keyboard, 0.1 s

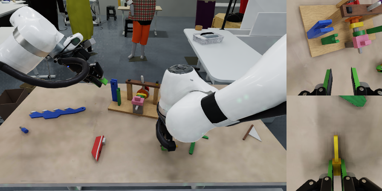R 96 543 385, 0 100 0, 10 0 -100, 14. L -170 376 577, 61 78 13, 77 -54 -33, 36. Camera 557, 1 61 80, 100 -2 0

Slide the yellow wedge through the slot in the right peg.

R> r9 x14 L> x1
